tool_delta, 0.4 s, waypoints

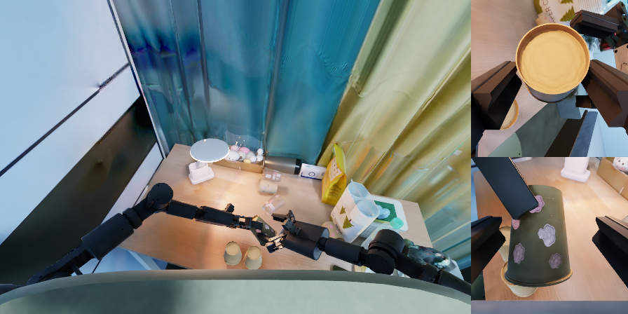R 110 728 334, -66 55 51, 61 1 79, 76. L 71 741 337, 89 46 0, 43 -83 -35, 55. Base. Camera 935, 1 75 66, 100 -1 0

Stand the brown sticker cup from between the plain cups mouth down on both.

R465555474482483513501 L487495492516491531499 B500500499
